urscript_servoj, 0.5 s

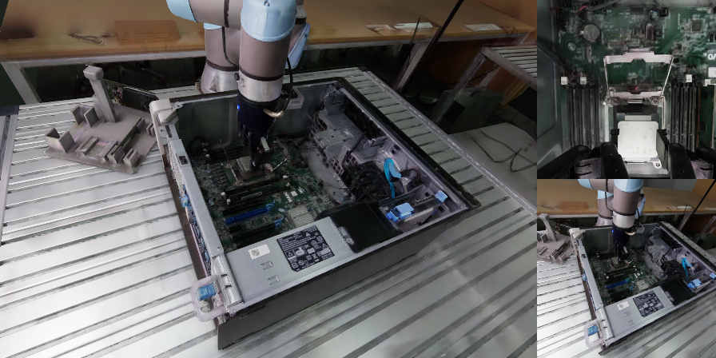R joints 57 -99 144 -136 -90 58, 337 -60 60, 0 0 -100, 100 -1 0, 40. Camera 718 -260 499, -55 37 -75, 42 90 14
servoj([0.9928, -1.7242, 2.5090, -2.3721, -1.5762, 1.0076])
rq_move(141)

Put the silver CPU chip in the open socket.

servoj([0.9928, -1.7041, 2.5226, -2.4060, -1.5766, 1.0069])
rq_move(254)
